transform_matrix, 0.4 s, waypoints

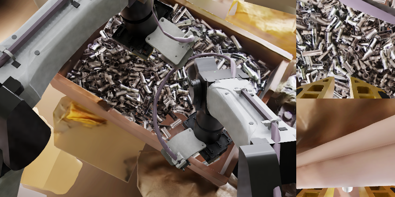R 298 -101 -11, -20 -7 -98, 61 77 -18, 26. L 432 57 154, 12 -15 -98, -93 34 -16, 17. Camera 108 -28 702, 36 10 -93, 27 -96 0
right matrix: -0.767 0.609 -0.203 0.298 0.631 0.772 -0.069 -0.101 0.115 -0.181 -0.977 -0.011; gripper: 0.026
left matrix: -0.359 -0.926 0.118 0.432 -0.928 0.340 -0.151 0.057 0.100 -0.164 -0.981 0.154; gripper: 0.017

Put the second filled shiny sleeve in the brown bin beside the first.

right matrix: -0.757 0.625 -0.193 0.307 0.640 0.768 -0.024 -0.095 0.133 -0.142 -0.981 -0.007; gripper: 0.017
left matrix: -0.357 -0.927 0.118 0.432 -0.929 0.338 -0.152 0.057 0.101 -0.164 -0.981 0.153
